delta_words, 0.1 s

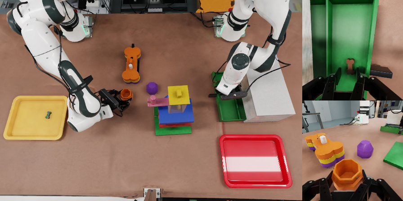R -166 993 411, 63 45 63, 71 0 -70, 71. L 405 1001 426, 15 99 2, -98 15 -11, 40. Camera 1039, -2 93 35, 100 2 0

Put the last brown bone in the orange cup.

R right 0 close 40 L left 1 down 10 near 10 tipnear 1 close 1
